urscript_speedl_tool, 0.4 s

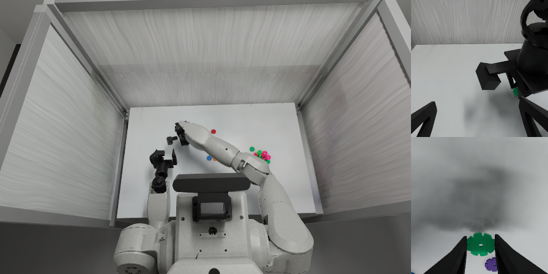R -141 1272 510, -1 100 1, -28 -1 96, 30. L -240 1151 409, -1 35 94, 100 -2 2, 89. Camera 1313, -2 92 39, 100 2 0

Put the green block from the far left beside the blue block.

speedl(in_tool([-0.105, -0.190, -0.016, 0.00, 0.00, 0.00]), a=5) # right
rq_move(193) # right
speedl(in_tool([0.000, 0.000, 0.000, 0.00, 0.00, 0.00]), a=5) # left
rq_move(3) # left
